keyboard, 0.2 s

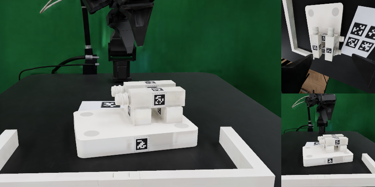R -12 65 616, 17 96 -24, -25 28 93, 85. Camera 230, 0 26 96, 100 -1 0

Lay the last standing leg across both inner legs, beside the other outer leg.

> a1 r6 w4 k3 j1
